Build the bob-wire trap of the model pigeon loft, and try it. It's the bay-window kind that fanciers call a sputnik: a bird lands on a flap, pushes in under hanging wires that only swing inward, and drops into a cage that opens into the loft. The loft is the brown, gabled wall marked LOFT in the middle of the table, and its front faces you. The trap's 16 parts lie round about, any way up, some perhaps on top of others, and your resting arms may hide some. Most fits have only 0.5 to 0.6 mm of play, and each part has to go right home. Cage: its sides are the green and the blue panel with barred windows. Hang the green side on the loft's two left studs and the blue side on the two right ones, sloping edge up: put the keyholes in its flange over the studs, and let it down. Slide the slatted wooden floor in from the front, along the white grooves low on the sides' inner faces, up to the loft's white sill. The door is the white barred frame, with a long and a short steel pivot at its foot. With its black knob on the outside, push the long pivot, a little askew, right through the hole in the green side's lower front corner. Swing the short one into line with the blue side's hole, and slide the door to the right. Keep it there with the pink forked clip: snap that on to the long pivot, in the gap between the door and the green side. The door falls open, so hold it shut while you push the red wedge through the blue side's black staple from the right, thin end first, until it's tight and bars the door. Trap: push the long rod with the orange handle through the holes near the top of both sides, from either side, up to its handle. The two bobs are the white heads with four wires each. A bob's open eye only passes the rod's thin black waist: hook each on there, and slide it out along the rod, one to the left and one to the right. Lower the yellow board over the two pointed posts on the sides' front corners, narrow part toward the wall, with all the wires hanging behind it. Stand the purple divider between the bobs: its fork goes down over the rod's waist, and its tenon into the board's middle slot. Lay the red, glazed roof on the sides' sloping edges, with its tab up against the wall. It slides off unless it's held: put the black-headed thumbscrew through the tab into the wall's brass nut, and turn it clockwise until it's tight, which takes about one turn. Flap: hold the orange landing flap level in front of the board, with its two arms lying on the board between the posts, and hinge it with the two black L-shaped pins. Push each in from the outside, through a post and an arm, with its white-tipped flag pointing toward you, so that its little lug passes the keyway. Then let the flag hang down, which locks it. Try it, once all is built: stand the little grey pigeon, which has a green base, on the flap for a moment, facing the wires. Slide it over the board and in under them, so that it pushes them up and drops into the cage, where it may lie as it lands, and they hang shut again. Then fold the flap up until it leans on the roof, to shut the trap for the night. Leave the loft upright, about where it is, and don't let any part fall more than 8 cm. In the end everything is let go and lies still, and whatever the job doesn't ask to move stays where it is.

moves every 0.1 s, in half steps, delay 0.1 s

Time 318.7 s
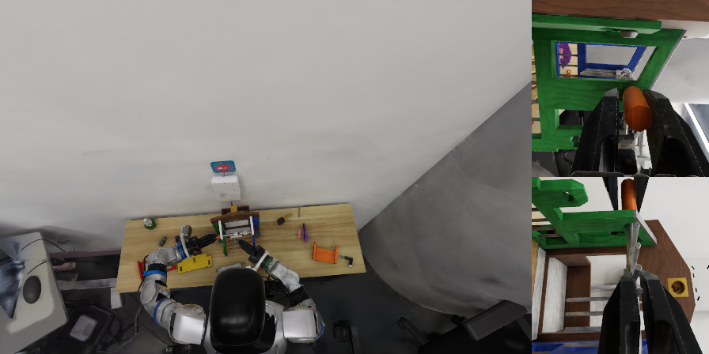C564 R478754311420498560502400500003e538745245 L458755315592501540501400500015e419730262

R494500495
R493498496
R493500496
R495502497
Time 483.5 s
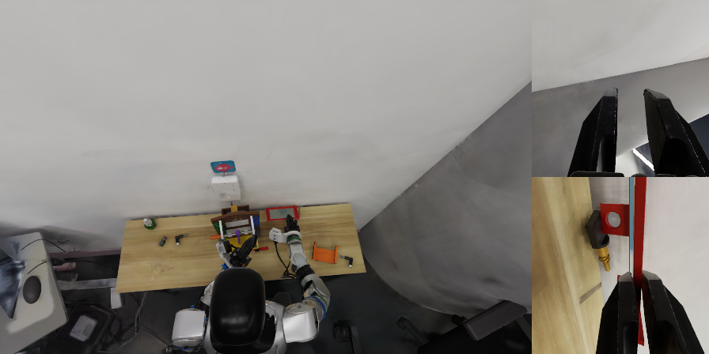C564 R528783343492540591497408540004e543739264 L493722306558452566468412464016e445748236

R507506495
R506504496
R504504497
R504504497
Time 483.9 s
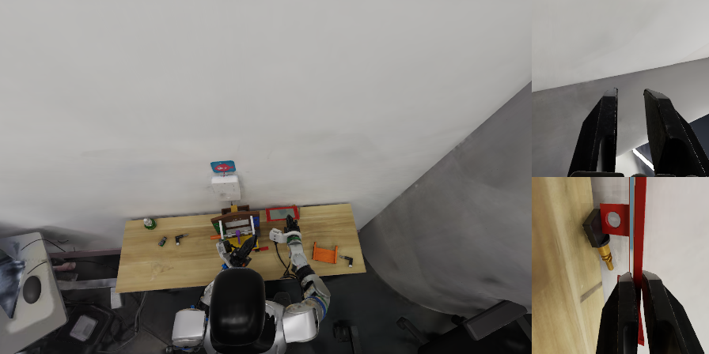C564 R529783343492540591496408540004e543739264 L493722306558452566468412464016e445748236

R504504497
R504502497
R504502497
hold
hold
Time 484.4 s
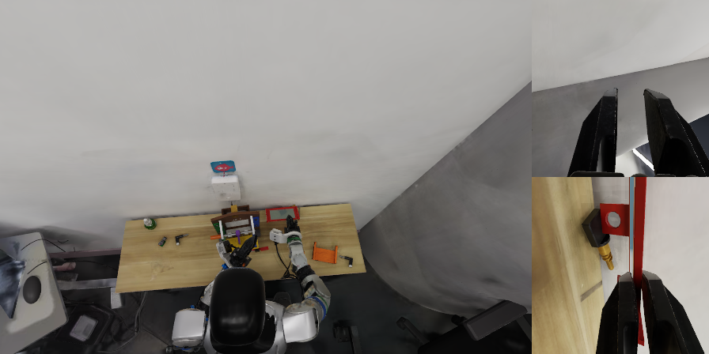C564 R529783342492540591496408540004e543739263 L493722306558452566468412464016e445748236

hold
R501504494
R504504488
R504504484
R504502484
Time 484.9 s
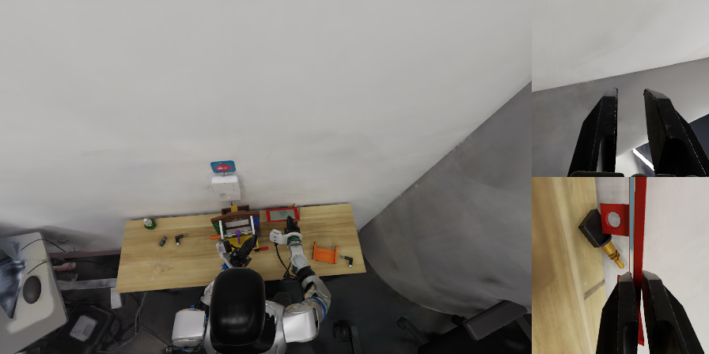C564 R529783341493541591496409540004e544739262 L493722306558452566468412464016e445748236

R501498485
R500494487
R504482497
R507470508
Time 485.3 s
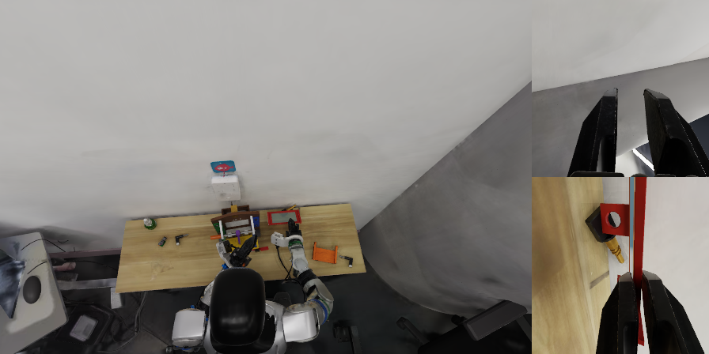C564 R531783338494542590495409542004e545739261 L493722306558452566468412464016e445748236

R513470524
R511476532504498504497
R510484534504498506497
R507484526506498505497
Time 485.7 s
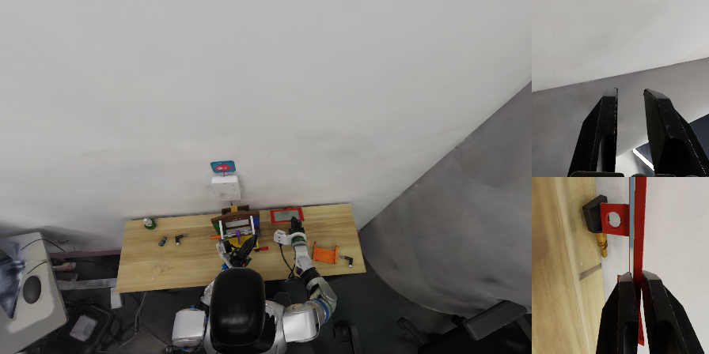C564 R534781342493543590494410543004e547737262 L493722306558452566468412464016e445748236

R505484522506500505497
R505484522504500504497
R505486525504500504497
R503486526504500504497
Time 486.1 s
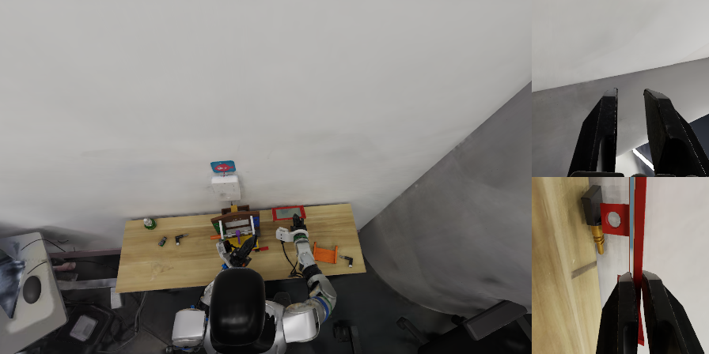C564 R536781344493543590494410543004e547736264 L493722306558452566468412464016e445748236

R503486526506500505497
R501486521506500505497
R496486516506500505497
R495486511504500504497
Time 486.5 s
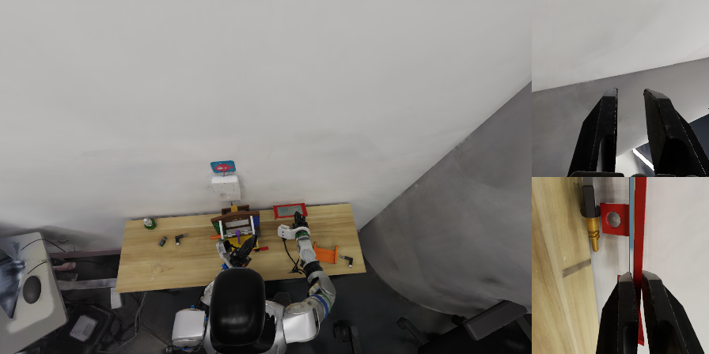C564 R537781346493543590494410543004e546736266 L493722306558452566468412464016e445748236

R495486511504500504497
R493486510504500504497
R493486510504500504497
R493488510504500504497
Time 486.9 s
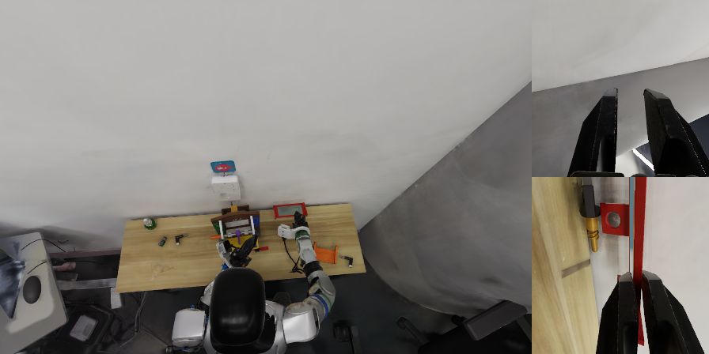C564 R537781346493543590494410543004e546736266 L493722306558452566468412464016e445748236

R494490508
R496494504
hold
hold
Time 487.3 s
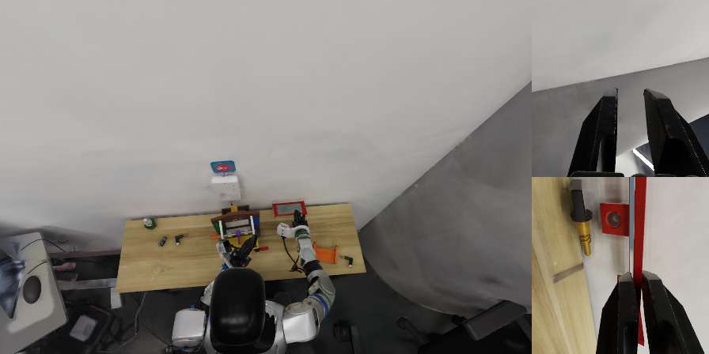C564 R536779347492541591496409541004e546736267 L493722306558452566468412464016e445748236

hold
R482502500
R464504500
R453504501
R457504501
R469504500
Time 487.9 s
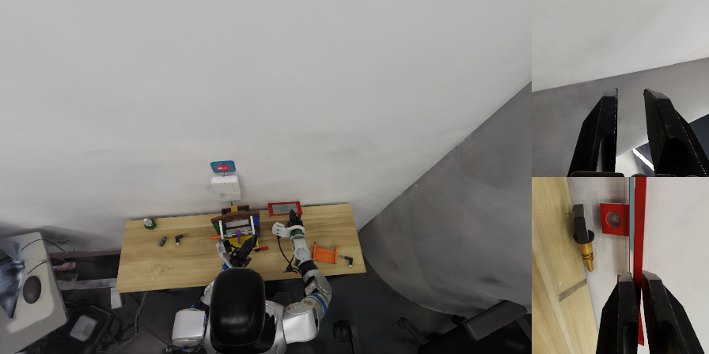C564 R529780347493541591498409541004e543737267 L493722306558452566468412464016e445748236

R485510499
R494516499
R496520500
R496520498
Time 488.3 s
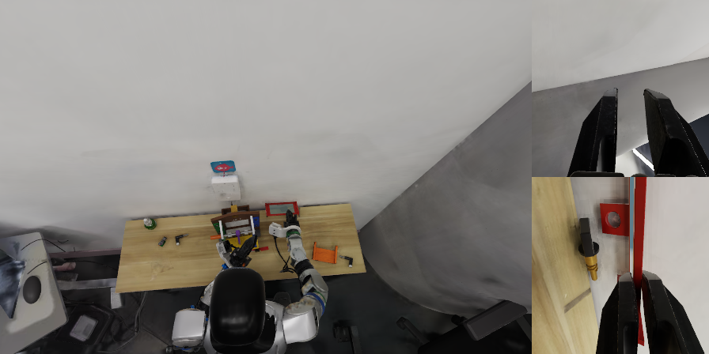C564 R528782347493541591498409541004e541738268 L493722306558452566468412464016e445748236

R496516500
R496516498
R495518497
R495518497
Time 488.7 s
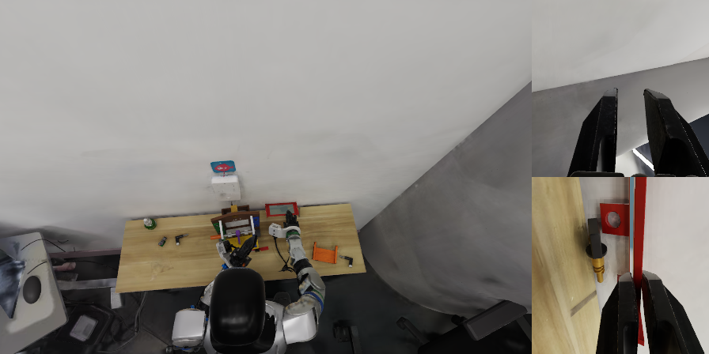C564 R528784348493541591497409541004e539738269 L493722306558452566468412464016e445748236

R496512498
R496508498
R495504497
R492502498
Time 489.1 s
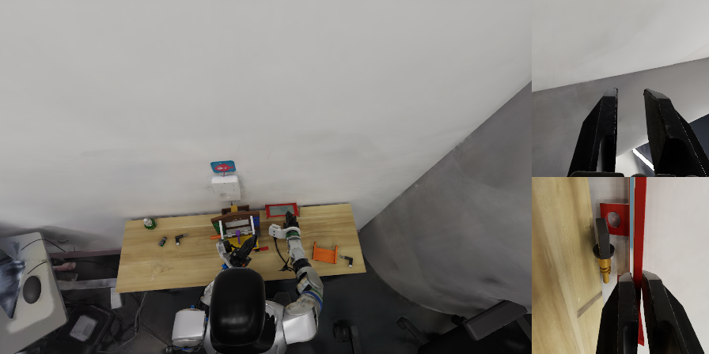C564 R528786347493541591497409541004e538738270 L493722306558452566468412464016e445748236

R494502499
R494502499
R496502498
hold
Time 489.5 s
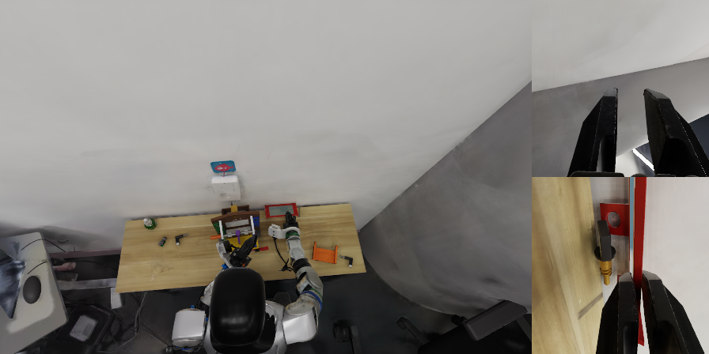C564 R528786347493541591496409541004e537738270 L493722306558452566468412464016e445748236

hold
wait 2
R501500494
R504500487
R509502482
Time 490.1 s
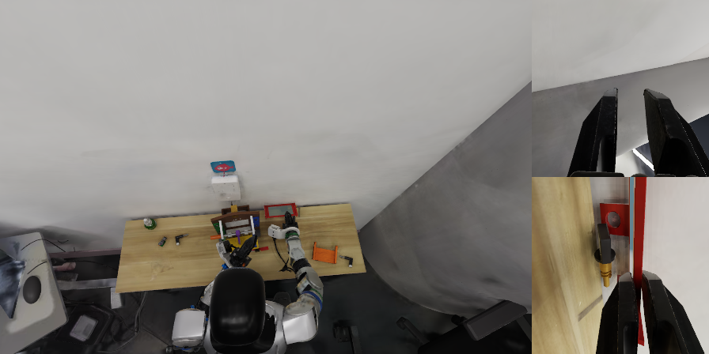C564 R527786347492540591496409540004e538738269 L493722306558452566468412464016e445748236

R512502481
R509502482
R508500484
R509502482
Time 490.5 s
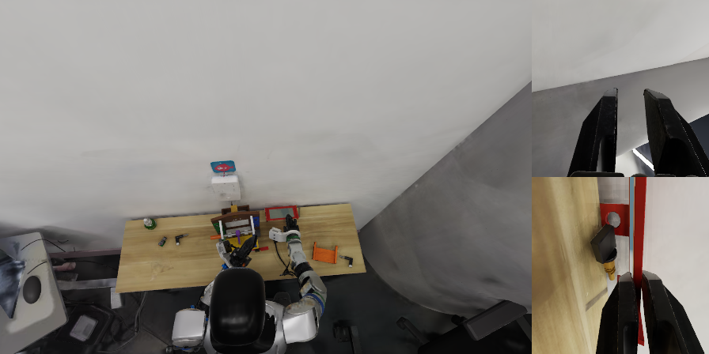C564 R528786344492541591497409541004e541739266 L493722306558452566468412464016e445748236

R509502482
R506502487
R508502488
R510502485
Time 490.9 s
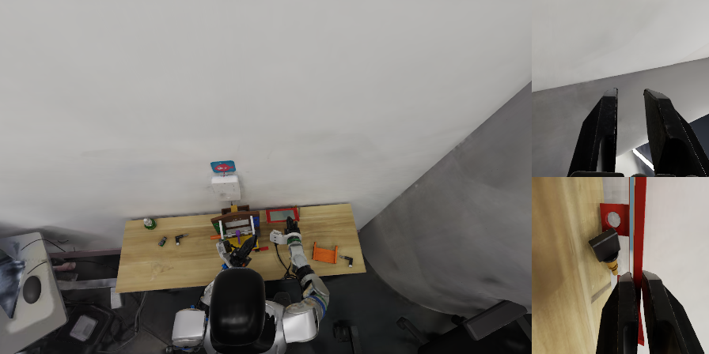C564 R529786342492540591497409540004e542739264 L493722306558452566468412464016e445748236

R510504485
R508502493
R506502496
R506502496
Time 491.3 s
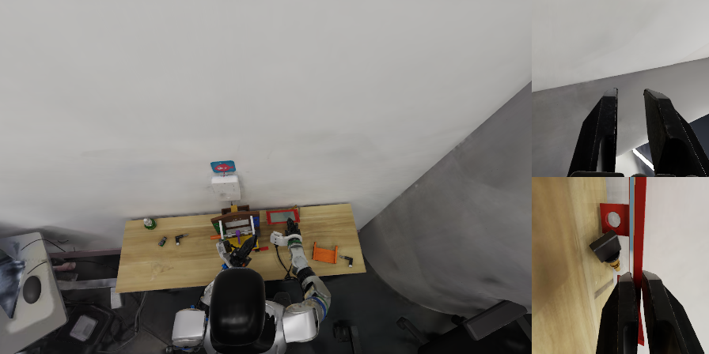C564 R529786340492541591497409540004e543739263 L493722306558452566468412464016e445748236

R506502496
R506504496
R505502498
R505502498
R503502499
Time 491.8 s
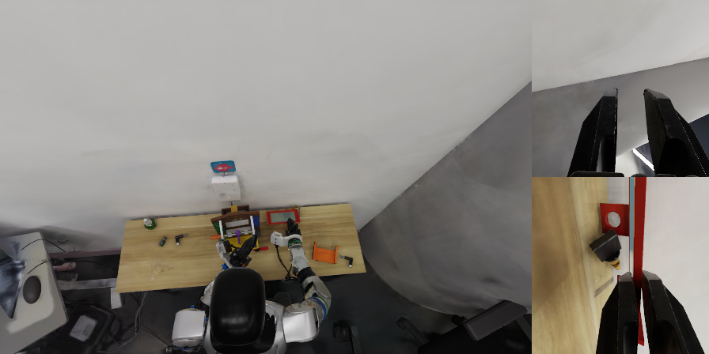C564 R530786340492541591496409541004e543739263 L493722306558452566468412464016e445748236

hold
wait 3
R504498515
R505498531
R510496538
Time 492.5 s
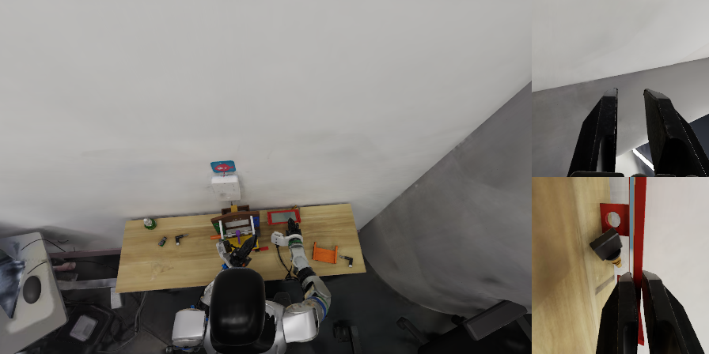C564 R531786343493541591494409541004e542738265 L493722306558452566468412464016e445748236

R512498535
R512502521
R513502513
R515500510
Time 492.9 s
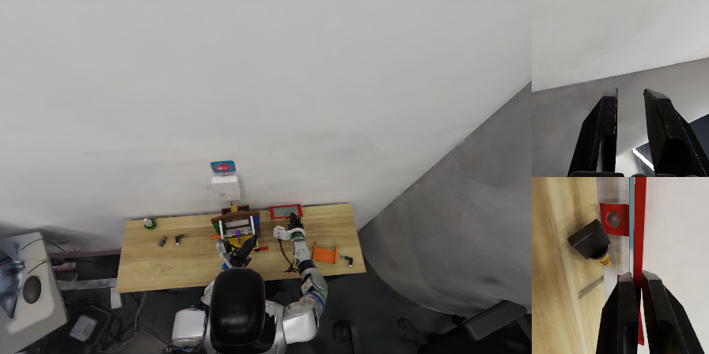C564 R533786346493542591494409541004e541737269 L493722306558452566468412464016e445748236

R517498511
R516496508
R514496507
R514494507
